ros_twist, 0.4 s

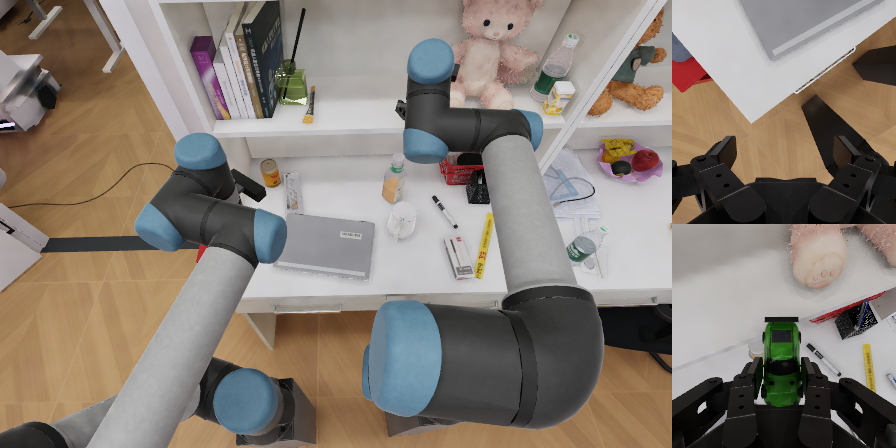R 549 -231 409, 45 -23 -87, -45 -89 0, 34. L 321 237 301, -3 3 -100, -66 -75 0, 85. Camera -105 31 993, 55 -3 -84, -9 -100 -2

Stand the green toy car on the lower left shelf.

right_twist: {linear: {x: 0.212, y: 0.159, z: -0.013}, angular: {x: 0.00, y: -0.01, z: -0.11}}
right_gripper: {position: 0.000}
left_twist: {linear: {x: 0.000, y: 0.000, z: 0.000}, angular: {x: 0.00, y: 0.00, z: 0.00}}
left_gripper: {position: 0.085}
